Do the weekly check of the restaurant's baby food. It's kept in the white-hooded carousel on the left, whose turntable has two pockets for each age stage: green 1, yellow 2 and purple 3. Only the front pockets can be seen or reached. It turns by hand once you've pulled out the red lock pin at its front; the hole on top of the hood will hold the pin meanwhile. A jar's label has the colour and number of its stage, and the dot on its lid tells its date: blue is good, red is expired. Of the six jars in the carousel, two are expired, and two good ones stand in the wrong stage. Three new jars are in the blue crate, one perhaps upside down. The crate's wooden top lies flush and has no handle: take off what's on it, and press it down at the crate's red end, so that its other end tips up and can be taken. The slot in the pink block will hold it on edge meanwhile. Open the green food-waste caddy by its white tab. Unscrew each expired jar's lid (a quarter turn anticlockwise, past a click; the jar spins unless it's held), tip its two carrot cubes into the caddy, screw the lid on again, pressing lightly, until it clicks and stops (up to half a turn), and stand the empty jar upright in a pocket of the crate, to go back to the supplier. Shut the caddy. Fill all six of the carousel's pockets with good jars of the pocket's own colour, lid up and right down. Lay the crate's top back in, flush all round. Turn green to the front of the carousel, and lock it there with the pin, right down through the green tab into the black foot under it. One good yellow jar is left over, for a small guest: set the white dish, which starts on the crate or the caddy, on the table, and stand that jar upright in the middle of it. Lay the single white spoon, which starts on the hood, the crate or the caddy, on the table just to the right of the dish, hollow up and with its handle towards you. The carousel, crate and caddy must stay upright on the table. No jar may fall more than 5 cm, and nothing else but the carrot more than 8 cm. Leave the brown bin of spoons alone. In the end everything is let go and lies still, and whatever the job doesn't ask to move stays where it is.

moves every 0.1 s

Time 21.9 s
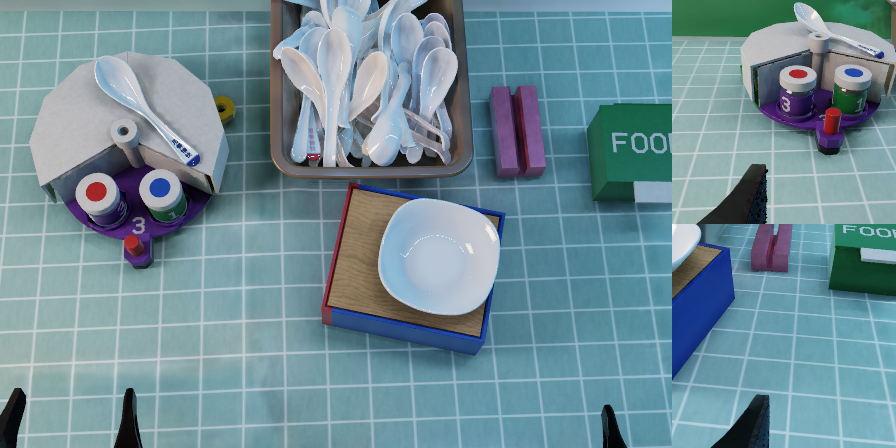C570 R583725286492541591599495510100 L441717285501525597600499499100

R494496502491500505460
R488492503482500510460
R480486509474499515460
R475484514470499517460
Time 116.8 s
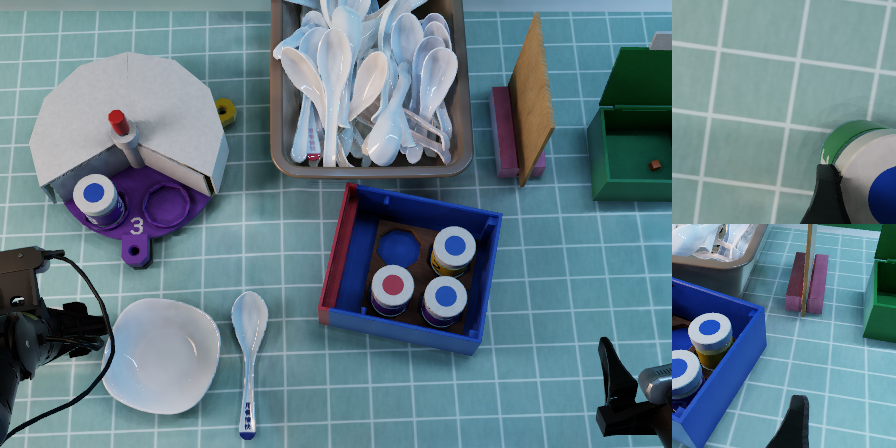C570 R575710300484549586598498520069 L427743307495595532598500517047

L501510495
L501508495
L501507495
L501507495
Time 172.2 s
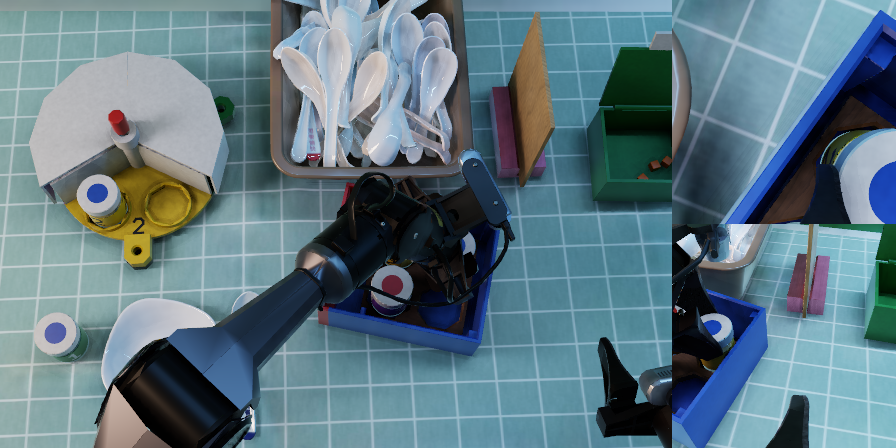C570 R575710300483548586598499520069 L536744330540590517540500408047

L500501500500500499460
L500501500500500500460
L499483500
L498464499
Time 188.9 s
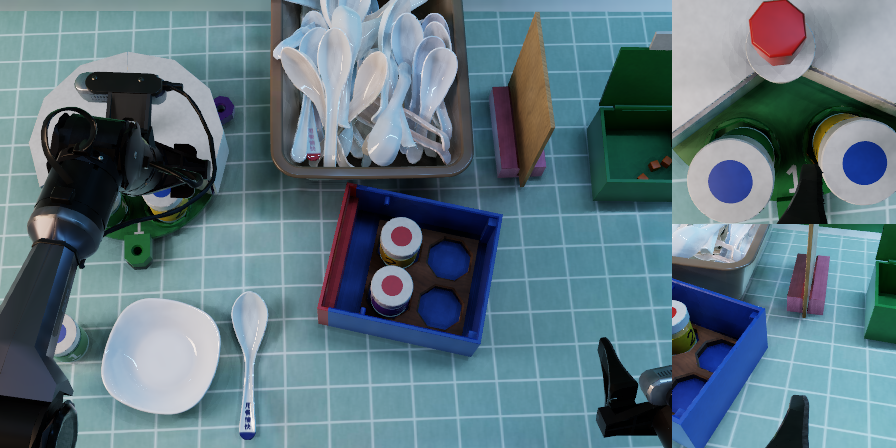C570 R575710300483548586598499520070 L454728347502595530600500496059

L501521500
L501529500
L501531501
L501526501
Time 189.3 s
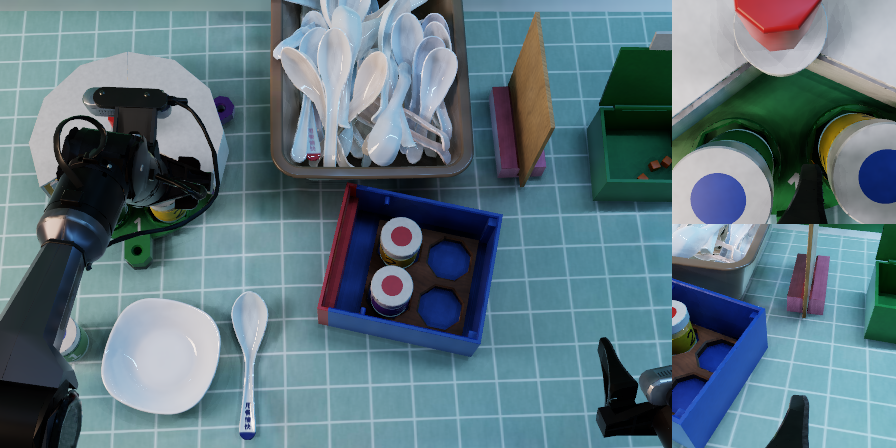C570 R575710300483548586598498520070 L454737346502596529600500495059

L501520502
L501512502
L501506501
L501502501
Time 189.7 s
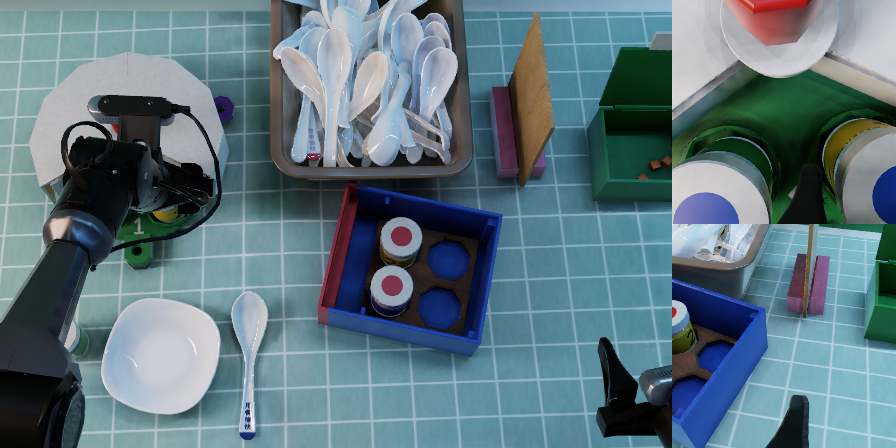C570 R575710300483548586598498520070 L454740347502595530600499495059

L500501500
L500501500
hold
L501501500500500500460
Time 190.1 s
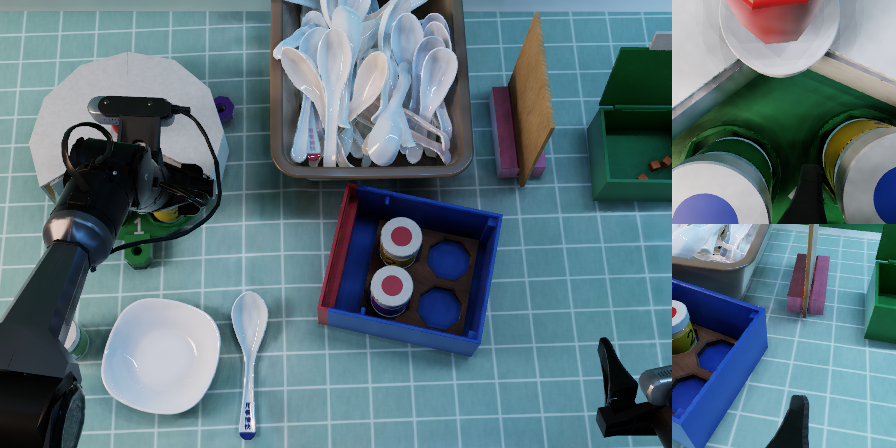C570 R575710300483548586598498520070 L454741346502595530600499495053

L500500500500500500460
L500500500500500500460
L500500500500500501460
L500500500500500501460
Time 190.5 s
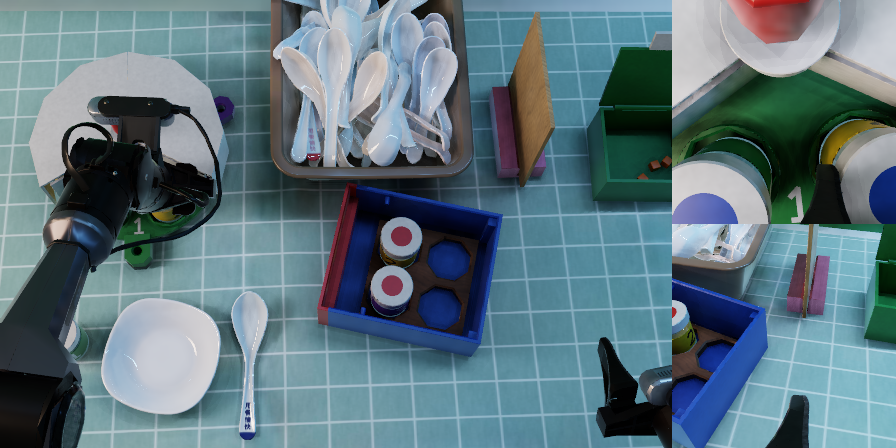C570 R575710300483548586598498520070 L454741347502595530600499496047

L500483499
L500465498
L500459482499502500490
L500459467499504500490
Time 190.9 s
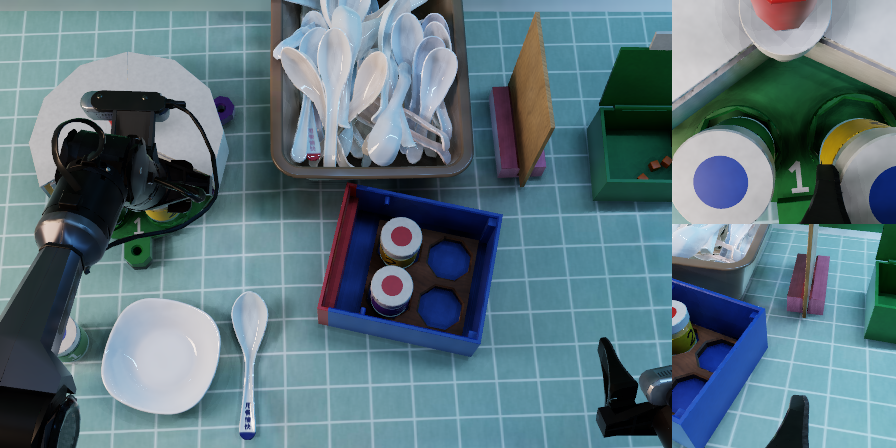C570 R575710300483548586598498520070 L453733343501596528600500496047

L500475445498507500490
L500491428496509501490
L501500419497510500490
L502502420500511499490
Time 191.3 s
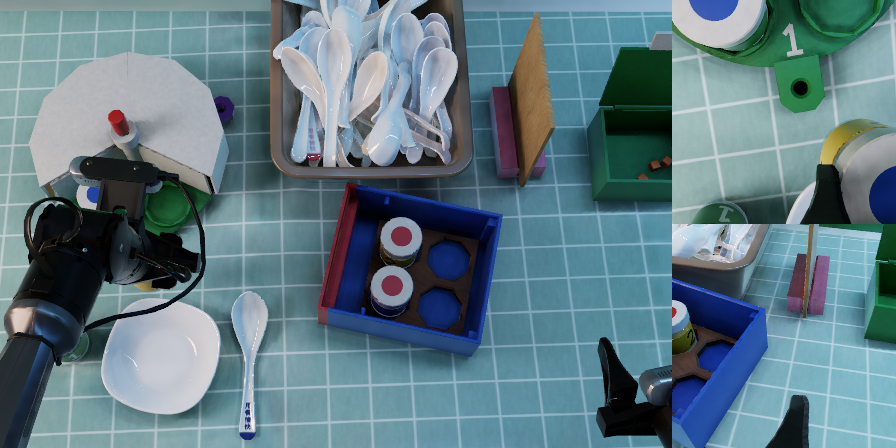C570 R575710300483548586598498520070 L452730319503597524599500487047

L502502431504511499490
L503504441506510498490
L503509464506507498490
L503514482504504498490
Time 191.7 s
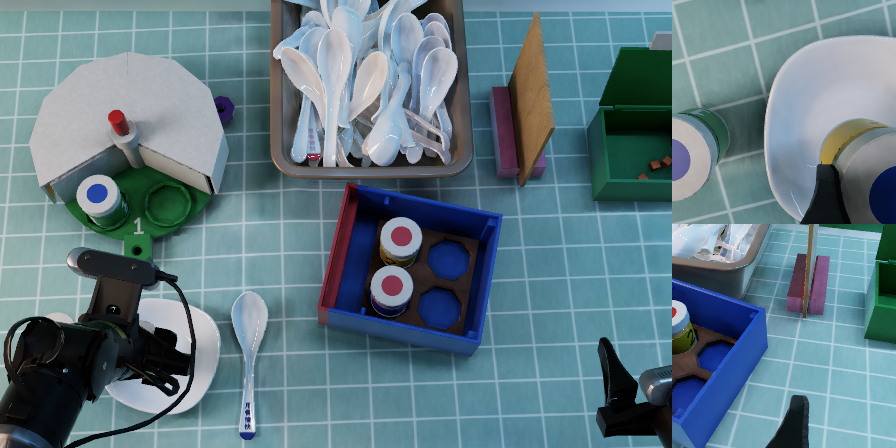C570 R575710300483548586598498520070 L452734299506596526598500478047

L503508496503502499490
L503501502503501499490
L504497503503501499490
L503497503
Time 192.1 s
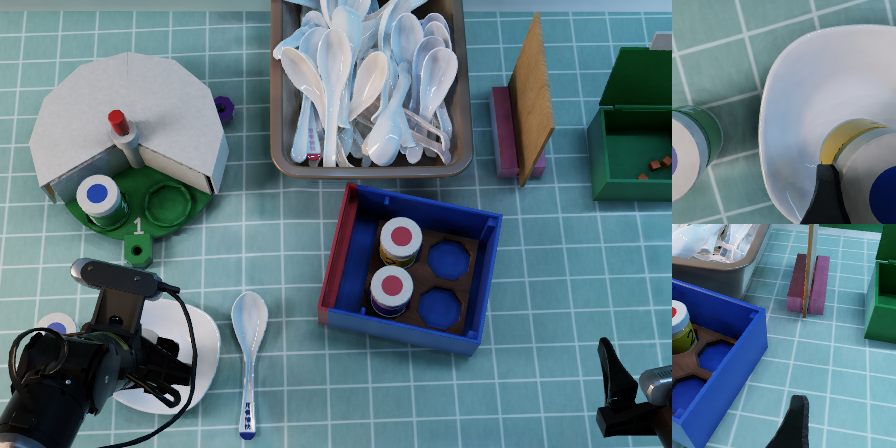C570 R575710300483548586598498520070 L453736299506596527597500477047

L502497502
L502496502
L502497502
L502498501
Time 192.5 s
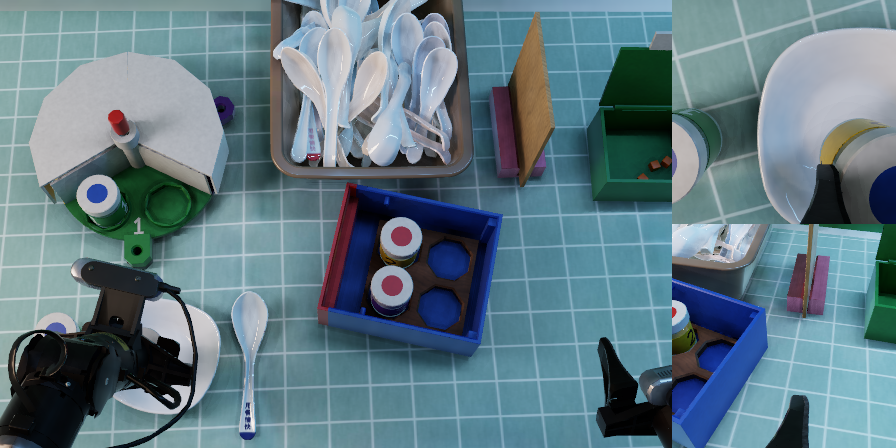C570 R575710300483548586598498520070 L453735299507596528597500477047

L501498501
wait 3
L504509503
L507519505501500499490
L506524504
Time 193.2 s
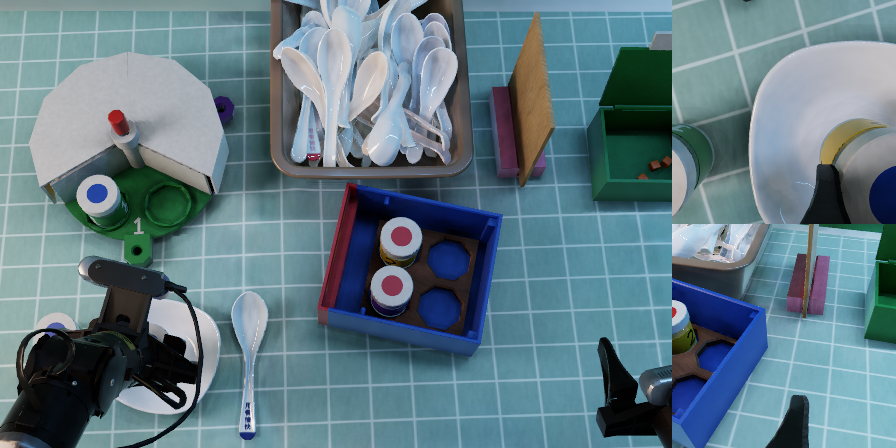C570 R575710300483548586598498520070 L455737300508595530597500476047

L502525500
L500522499
L500520499
L500514498
